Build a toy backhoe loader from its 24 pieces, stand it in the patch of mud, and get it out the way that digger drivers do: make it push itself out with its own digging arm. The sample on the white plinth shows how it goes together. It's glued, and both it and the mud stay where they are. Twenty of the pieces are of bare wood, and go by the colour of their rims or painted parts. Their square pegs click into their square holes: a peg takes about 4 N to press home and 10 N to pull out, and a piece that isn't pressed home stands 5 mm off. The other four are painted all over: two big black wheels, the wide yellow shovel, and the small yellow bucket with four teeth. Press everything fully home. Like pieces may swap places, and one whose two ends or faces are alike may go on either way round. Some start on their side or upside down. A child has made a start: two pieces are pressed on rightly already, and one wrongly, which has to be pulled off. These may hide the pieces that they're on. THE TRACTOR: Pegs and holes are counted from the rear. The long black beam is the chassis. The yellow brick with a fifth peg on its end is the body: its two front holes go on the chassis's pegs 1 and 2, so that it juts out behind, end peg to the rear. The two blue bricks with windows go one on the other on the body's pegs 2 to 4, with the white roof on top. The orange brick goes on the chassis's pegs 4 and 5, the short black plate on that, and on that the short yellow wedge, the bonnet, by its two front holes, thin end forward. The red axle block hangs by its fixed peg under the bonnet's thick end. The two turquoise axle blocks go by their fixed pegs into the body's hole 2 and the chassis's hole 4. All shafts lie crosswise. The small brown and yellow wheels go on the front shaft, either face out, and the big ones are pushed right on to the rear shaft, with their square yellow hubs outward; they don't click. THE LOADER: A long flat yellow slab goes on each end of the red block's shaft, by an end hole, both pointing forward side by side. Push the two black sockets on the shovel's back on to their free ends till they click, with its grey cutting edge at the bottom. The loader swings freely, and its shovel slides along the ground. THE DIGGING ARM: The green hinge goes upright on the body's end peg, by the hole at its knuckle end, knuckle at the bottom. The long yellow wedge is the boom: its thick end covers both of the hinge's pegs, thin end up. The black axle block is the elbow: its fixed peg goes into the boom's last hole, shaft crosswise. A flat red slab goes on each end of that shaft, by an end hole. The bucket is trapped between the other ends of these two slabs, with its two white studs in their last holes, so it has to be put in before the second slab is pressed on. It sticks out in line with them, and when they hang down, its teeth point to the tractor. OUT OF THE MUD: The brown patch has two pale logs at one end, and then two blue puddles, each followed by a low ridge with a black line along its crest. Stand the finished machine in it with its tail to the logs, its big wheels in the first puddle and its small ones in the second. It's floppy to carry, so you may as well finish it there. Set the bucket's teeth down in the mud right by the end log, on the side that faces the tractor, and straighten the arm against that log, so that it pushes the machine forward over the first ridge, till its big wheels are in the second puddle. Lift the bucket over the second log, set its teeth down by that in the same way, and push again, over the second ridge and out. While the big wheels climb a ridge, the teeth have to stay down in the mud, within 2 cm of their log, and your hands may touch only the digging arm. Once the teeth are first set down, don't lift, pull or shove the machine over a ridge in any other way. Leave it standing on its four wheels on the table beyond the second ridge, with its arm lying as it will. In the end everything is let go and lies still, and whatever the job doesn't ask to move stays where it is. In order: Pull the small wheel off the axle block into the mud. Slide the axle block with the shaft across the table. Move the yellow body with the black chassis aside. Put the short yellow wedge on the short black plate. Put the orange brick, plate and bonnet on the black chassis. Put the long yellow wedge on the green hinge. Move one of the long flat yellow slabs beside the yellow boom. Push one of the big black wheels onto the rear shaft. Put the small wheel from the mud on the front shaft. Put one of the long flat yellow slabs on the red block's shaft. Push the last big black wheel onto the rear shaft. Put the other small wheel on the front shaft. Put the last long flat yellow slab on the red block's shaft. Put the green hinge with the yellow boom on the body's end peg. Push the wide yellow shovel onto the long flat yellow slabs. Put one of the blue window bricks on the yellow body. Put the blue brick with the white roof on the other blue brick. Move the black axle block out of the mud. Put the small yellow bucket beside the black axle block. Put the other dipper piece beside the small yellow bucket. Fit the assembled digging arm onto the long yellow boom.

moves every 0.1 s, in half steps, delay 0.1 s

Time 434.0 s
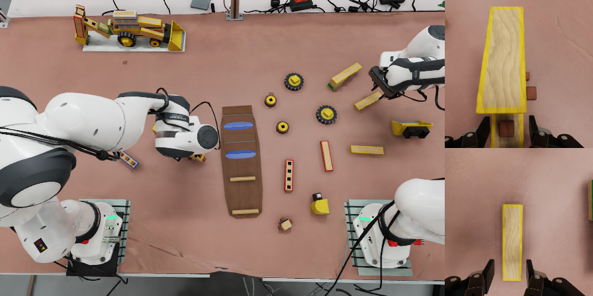C572 R656752388501600500452500588044e654608299 L451758334461589524552500586053e409606284

L498494498
L496494498
L494494498
L494494498
L494494498
L494494498
L494496498
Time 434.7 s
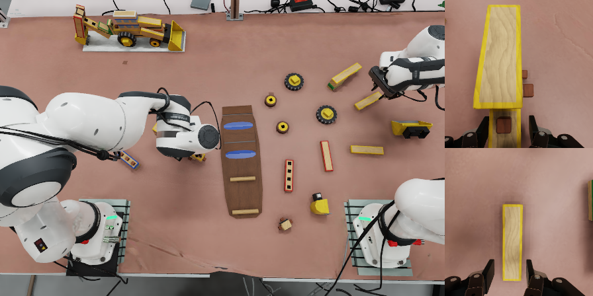C572 R656752388501600500452500588044e654608299 L452758335462589524552500586053e410606284

L496496498
L496496498
L498496498
L498496498
L498496498
L498496498
L498496498
L496494498
L496492498
L496494498
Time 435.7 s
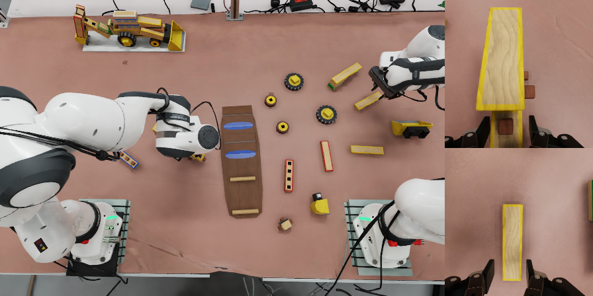C572 R656752388501600500452500588044e654608299 L452757334461589524552500586053e409606284

L498496498
L500498498498500500460
L500500500498500500460
L500502500498500500460
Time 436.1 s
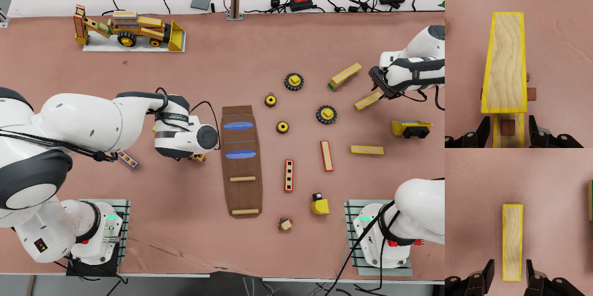C572 R656752388501600500452500588044e654608299 L451756334461589524552499586053e408605283

L500502500498500500463
L500502500498500500468
L500502500498500500468
L500502500498500500468
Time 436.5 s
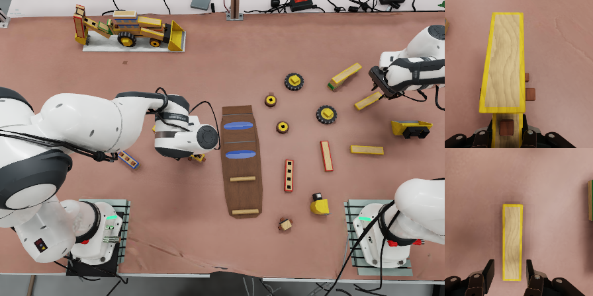C572 R656752388501600500452500588044e654608299 L451756334461589524552499586032e408605283

hold
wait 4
L504502498
L504502496
L504502498
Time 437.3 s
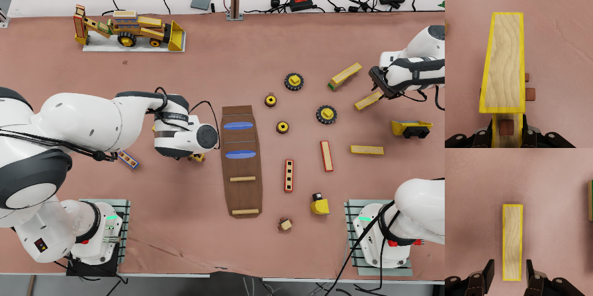C572 R656752388501600500452500588044e654608299 L451756334461589524552500586032e408605284

L504502498
L504502498
L504502496
L504502496
L504502498
L502502498
L502502498
L502502498
L502502498
L502502498
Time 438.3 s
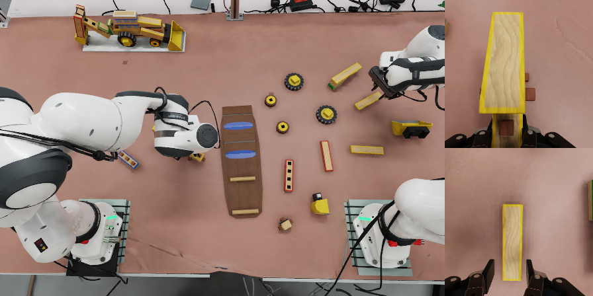C572 R656752388501600500452500588044e653608299 L451756334461589523552500586032e408605284

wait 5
R484498496
R468496492500498500500
R440492485
R416488477500496500500
R426488475
R424482469500496498507
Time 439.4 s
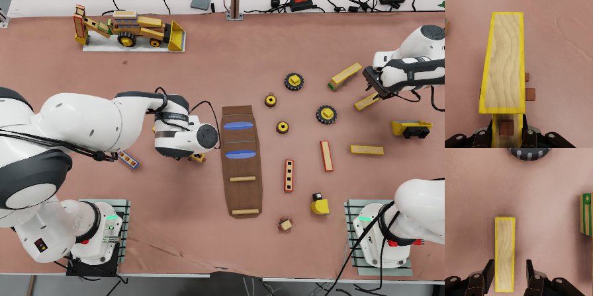C572 R648752388500600500451500587044e652608300 L451756334461589523552500586032e408605283

R424476465500496496507
R418472459500496496506
R436474463
R434472457
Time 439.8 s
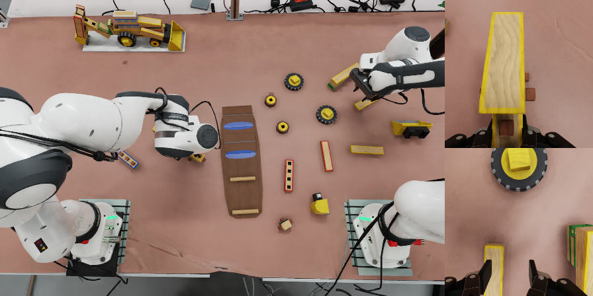C572 R636752386500600500450500586051e648607299 L451756334461589523552500586032e408605283

R434472451500498496500
R425472447500498498500
R440474451
R437472447500498498500
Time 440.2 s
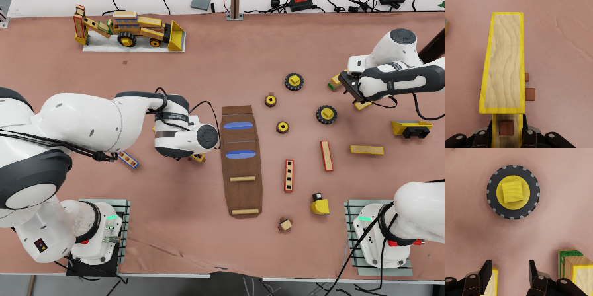C572 R625750382500600500448500585051e644605297 L451756334461589523552500586032e408605283

R439472447
R437474445500500500500
R452476452
R460476456
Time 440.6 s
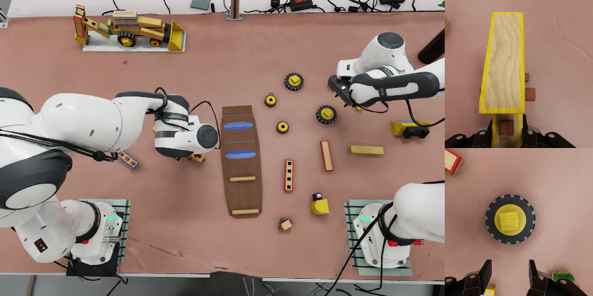C572 R615749378501600500446500584051e641603294 L451756334461589523552500586032e408605283

R468478460
R470480462500502502500
R472480464
R480482468
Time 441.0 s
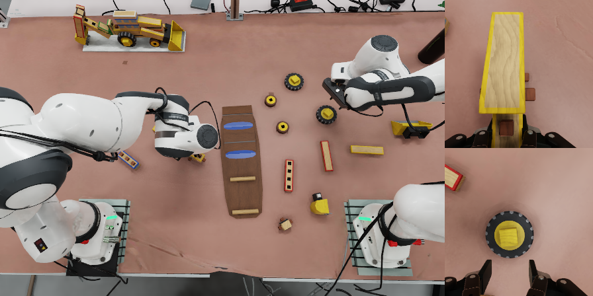C572 R610748375501600500446500584051e639603292 L451756334461589523552500586032e408605283

R484482472
R486482472
R484482472
R484484472
